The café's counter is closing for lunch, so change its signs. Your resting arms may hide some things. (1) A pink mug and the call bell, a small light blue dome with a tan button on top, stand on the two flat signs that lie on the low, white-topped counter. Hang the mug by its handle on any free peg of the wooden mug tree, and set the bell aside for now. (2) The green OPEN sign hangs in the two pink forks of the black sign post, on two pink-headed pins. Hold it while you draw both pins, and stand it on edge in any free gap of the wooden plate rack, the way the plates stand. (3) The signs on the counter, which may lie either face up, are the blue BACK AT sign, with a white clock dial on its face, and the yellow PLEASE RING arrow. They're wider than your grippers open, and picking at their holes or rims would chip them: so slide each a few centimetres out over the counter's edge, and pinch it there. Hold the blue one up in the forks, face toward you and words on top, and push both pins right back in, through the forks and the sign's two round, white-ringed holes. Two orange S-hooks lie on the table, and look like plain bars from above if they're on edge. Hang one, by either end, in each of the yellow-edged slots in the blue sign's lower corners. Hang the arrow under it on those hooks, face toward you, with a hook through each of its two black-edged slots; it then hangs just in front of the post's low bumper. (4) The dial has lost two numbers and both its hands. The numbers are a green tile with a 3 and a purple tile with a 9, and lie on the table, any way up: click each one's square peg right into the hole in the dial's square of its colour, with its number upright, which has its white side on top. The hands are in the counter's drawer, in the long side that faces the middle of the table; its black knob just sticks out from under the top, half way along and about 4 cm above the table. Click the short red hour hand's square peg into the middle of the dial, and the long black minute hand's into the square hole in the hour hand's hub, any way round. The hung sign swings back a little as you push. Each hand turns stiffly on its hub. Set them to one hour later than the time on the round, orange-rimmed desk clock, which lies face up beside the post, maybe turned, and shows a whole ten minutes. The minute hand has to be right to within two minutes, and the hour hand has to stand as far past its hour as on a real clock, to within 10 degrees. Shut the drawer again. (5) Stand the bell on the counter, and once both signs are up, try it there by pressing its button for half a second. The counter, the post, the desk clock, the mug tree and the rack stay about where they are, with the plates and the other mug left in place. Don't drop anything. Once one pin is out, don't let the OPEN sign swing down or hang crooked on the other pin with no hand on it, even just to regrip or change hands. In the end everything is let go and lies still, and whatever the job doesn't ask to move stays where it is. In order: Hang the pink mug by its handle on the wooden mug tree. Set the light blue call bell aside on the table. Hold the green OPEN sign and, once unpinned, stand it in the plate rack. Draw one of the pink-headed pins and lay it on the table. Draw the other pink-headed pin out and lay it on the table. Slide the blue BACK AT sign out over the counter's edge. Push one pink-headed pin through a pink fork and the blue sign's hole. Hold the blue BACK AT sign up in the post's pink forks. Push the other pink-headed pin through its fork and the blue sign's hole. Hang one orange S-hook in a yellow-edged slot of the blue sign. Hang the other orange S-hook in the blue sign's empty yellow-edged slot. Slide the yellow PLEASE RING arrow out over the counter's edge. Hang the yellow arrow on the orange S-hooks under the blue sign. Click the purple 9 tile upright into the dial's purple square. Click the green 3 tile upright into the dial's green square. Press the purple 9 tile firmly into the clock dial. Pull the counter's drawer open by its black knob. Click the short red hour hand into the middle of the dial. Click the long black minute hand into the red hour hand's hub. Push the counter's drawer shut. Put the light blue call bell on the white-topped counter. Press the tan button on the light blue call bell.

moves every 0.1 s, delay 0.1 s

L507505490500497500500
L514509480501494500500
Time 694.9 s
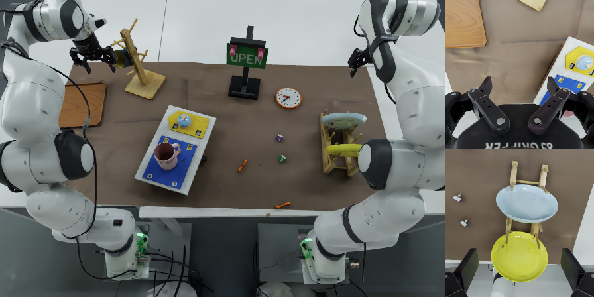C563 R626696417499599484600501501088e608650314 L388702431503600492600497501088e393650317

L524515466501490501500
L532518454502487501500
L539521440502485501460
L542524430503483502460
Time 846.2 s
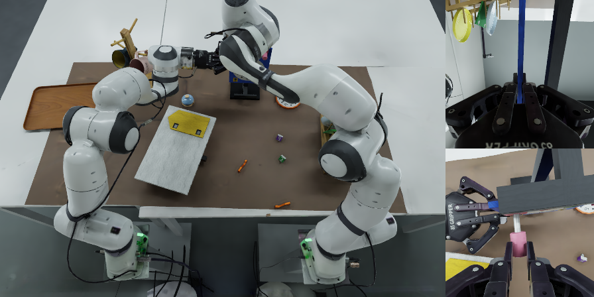C563 R512698443504595532598502482017e585661332 L516717456600508494505503600008e412673352

R501500509
R501500510
R501500509
R501499509
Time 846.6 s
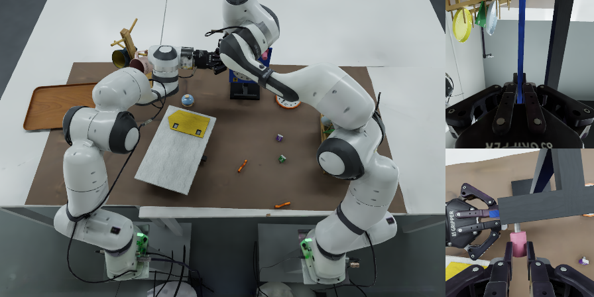C563 R513698446504595532598503481017e584663334 L516716456600508494505503600008e412673352

R501499508
R501499506
R501499503
hold
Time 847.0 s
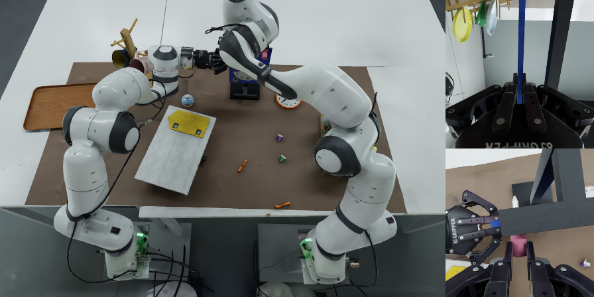C563 R512698448504595532598503480017e583664336 L516716456600508494505503600008e412673352

R502500501
R502500501
R502500501
R502500501
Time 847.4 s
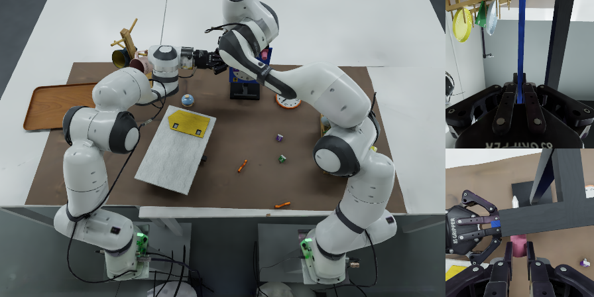C563 R513698448504595532598503481017e583665336 L516716456600508494505503600008e412673352

hold
hold
hold
hold
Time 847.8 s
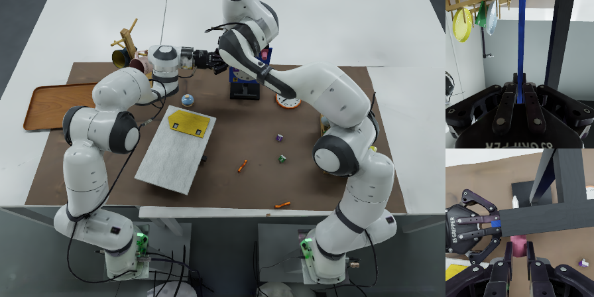C563 R513698448504595531598502482017e582665337 L516716456600508494505503600008e412673352

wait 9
L500502500
R501500501500500499519 L500502500500500500518
R501500501500500500519 L500502500500500500518
R501500501500500500519 L500502500500500500518
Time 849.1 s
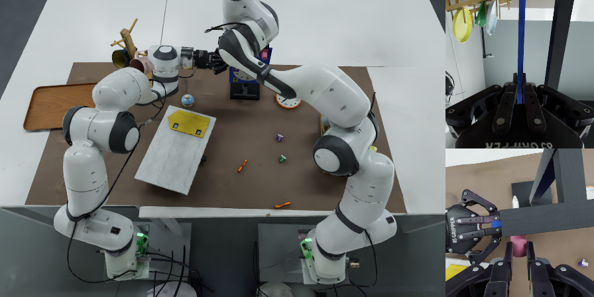C563 R513698448504595532598502482021e582665337 L516716456600508494505503600014e412673352

R499500499499500500512 L500502500500500500507
R495499496
R494497495
R495497494
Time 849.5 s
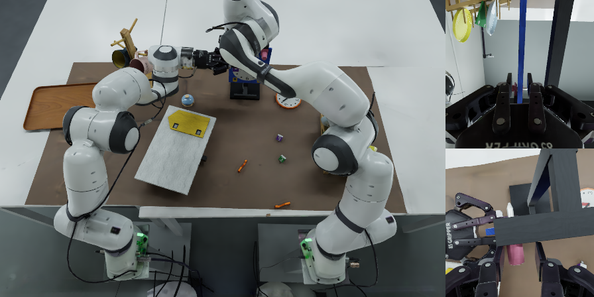C563 R514698450505595532598501481036e582666337 L516717456600508494505503600026e412673352

R497498495
R499499496
R500501498
hold
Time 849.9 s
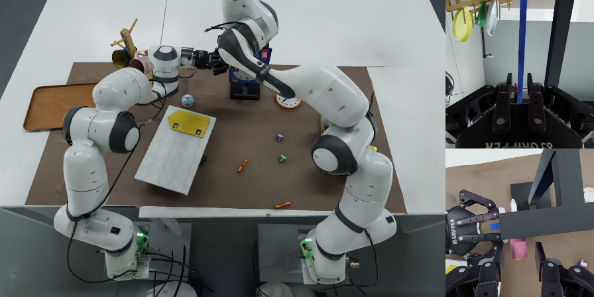C563 R513697449505595531598501481036e582666337 L516717456600508494505503600026e412673352

R499488494 L489499501
R499474489 L477498501
R505472483499499501500 L464497500501501501500
R510475480499498501500 L455497496501502502500
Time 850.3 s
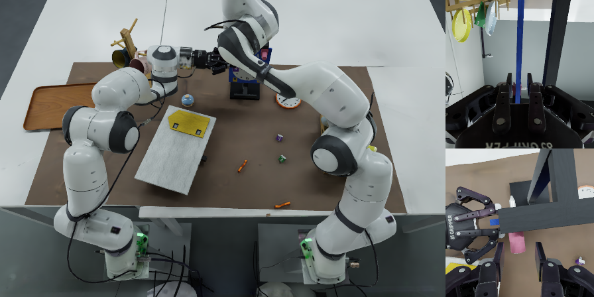C563 R513694447505595531598501481036e582665337 L514717457600508495505503600026e411673352

R526492472497496500500 L458500485503506506500
R542506463494495500500 L464503474505509509500
R559517454493495499494 L474508459507515515500
R570523448493495498494 L481513449510519518500
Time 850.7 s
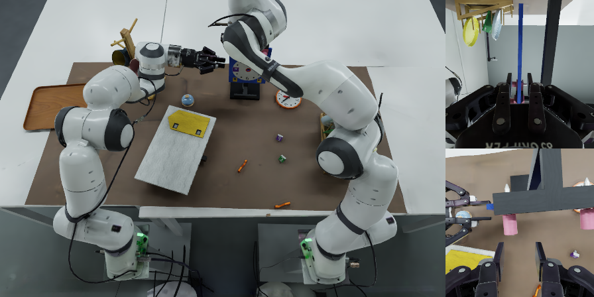C563 R517691441501596527599502487036e585661332 L502718455599513490510501599026e408671352

R575528442494495497494 L487519438513524522500
R577531439494496497500 L491524431515527524500
R579533439495496498500 L497528427518529525500
R580533441495497498500 L503530425519531525500
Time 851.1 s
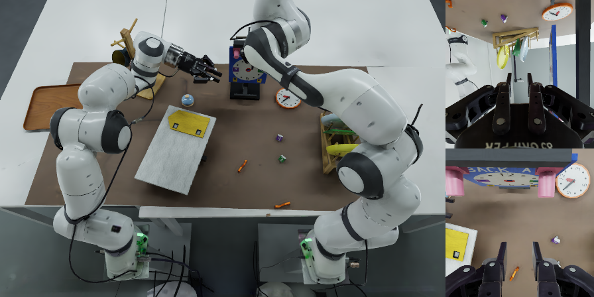C563 R533696428500599517600500496030e594651315 L498725439588537470535493593026e408668348

R580532442495497499500 L507530428519530523500
R578531443495497500500 L509529433518529521500
R576530444495497501500 L510528439518527518500
R575530444496497502500 L510527444518526516500
